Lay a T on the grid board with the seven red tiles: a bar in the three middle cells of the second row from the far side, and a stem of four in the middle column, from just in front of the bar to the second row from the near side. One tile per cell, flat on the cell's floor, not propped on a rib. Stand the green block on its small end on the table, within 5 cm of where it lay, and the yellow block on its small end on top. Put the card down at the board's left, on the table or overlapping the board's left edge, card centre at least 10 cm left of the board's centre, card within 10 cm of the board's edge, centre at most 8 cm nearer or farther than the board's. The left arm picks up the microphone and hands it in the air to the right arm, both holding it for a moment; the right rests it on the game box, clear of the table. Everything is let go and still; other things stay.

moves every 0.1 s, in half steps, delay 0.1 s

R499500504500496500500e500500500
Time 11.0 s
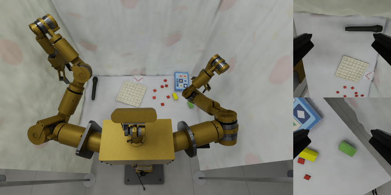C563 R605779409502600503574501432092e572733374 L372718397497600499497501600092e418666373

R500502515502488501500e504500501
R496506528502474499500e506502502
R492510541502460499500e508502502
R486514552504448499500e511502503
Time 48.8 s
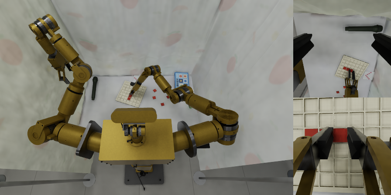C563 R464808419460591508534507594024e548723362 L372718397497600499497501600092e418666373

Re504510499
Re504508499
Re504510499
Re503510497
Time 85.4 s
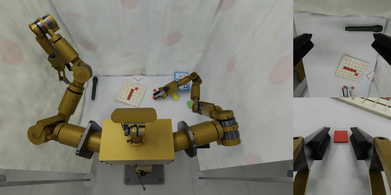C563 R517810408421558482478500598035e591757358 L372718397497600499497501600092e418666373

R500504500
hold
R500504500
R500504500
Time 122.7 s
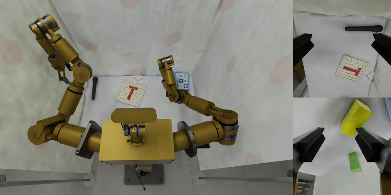C563 R559802403533591476569494572053e547722363 L372718397497600499497501600092e418666373

R503502524516546522500e497510495
R516502517514542517500e499510496
R520502510511538512500e497508495
R517502505508528509500e499506498
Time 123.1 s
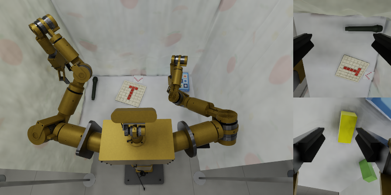C563 R560802409512597481589498545053e547724362 L372718397497600499497501600092e418666373

R512502502503516505500e499504498
R506502500e500502500
hold
hold
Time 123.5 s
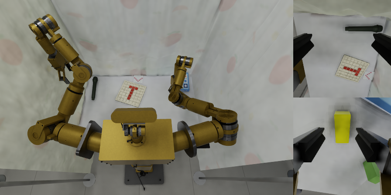C563 R562802409507598482593500536053e547724362 L372718397497600499497501600092e418666373

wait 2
R505512497
R508522494
R506518493e518536495
R503518497e526540497
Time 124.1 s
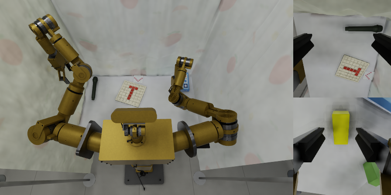C563 R563805409506598482593500536053e547726361 L372718397497600499497501600092e418666373

R513526500
R506524500
R501520498
R501512498500500500466e520524498
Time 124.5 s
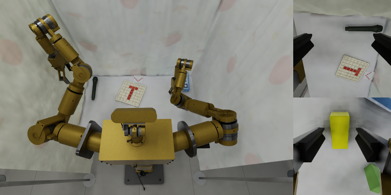C563 R564809409507598482594500535053e551731361 L372718397497600499497501600092e418666373

R501504498500500500466e519522499
R508502500501500498477
R502500501501500498492
R500500500500500500492
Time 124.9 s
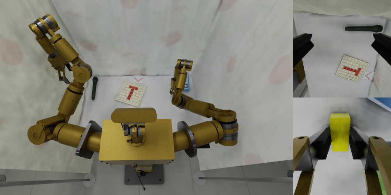C563 R563810408506598483594500535028e553734361 L372718397497600499497501600092e418666373

R500500500500500500492
R502486501
R500472500
R512454493
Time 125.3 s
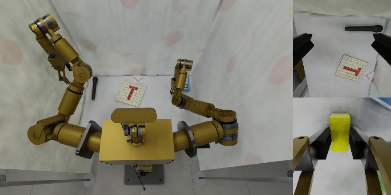C563 R564809408507598482594500535028e553734361 L372718397497600499497501600092e418666373

R528438483e524512509
R517462493504536493490e519510506
R515492507507570485490
R500500500506574487490
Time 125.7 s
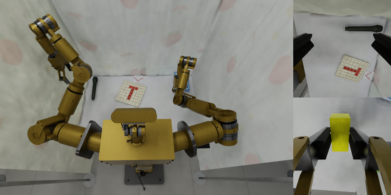C563 R567800406507598483599495516028e555734362 L372718397497600499497501600092e418666373

R496500499506576487490
R494500498502540494490e502500501
R494498500e511508503
R506500502
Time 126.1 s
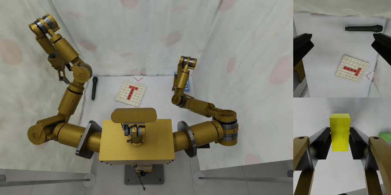C563 R567800406506598482596489475028e553732362 L372718397497600499497501600092e418666373

hold
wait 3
R515500500502504492490e502504499
R553498503505514476490e512518495
R599494503510526459490e523532492
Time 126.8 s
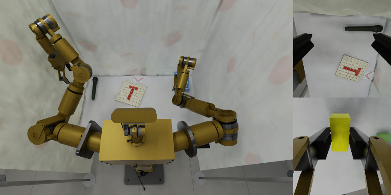C563 R570800406511598483595484472028e554734362 L372718397497600499497501600092e418666373

R630484504517534444490e533544489
R639472504523536438490e540550485
R632460504529532438490e545550482
R610456504531528445490e543546482
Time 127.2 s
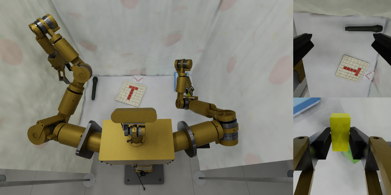C563 R596795407546588490571456445028e561742359 L372718397497600499497501600092e418666373

R581460501527520458490e536536484
R548474502518510476490e522522490
R518492501507502492490e510510495
R504500499
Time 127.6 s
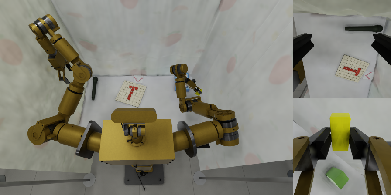C563 R611788407567575496550451429028e567749357 L372718397497600499497501600092e418666373

hold
hold
hold
R501500498501502496490e500500500
R499498496505502491490e500506492
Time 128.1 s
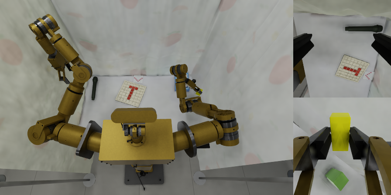C563 R611788407567574496550451428028e567750356 L372718397497600499497501600092e418666373

R497498491509502484490e503516482
R494500484515502477490e509526471
R491500481521500473490e511532462
R488502478526498470490e515536457
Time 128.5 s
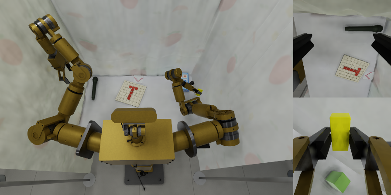C563 R610787405576565502542453422028e569754351 L372718397497600499497501600092e418666373

R483502474530496469490e519538451
R478502470536492471490e522538448
R472502469537488474490e525536445
R470504468539484476490e524534447
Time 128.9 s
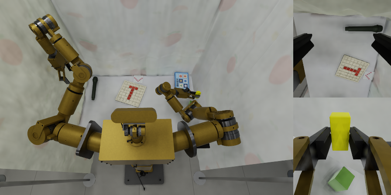C563 R606787400588544518535467412028e573761342 L372718397497600499497501600092e418666373

R468506467539480482490e526530447
R468506467537480488490e525526451
R470504468533480493490e523520459
R473504471526482495490e521516466
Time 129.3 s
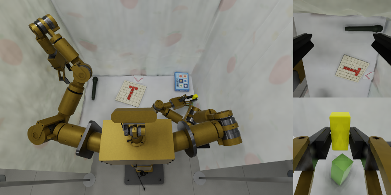C563 R599788393588526540544489411028e578767332 L372718397497600499497501600092e418666373

R479504479520486498490e514510475
R487502488511492499490e507506485
R495502494e504502495
hold
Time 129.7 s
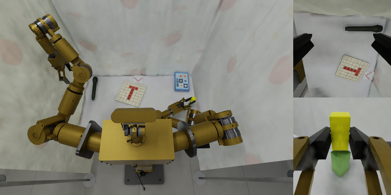C563 R596788389585519550551499414027e580769327 L372718397497600499497501600092e418666373

hold
hold
hold
hold
hold
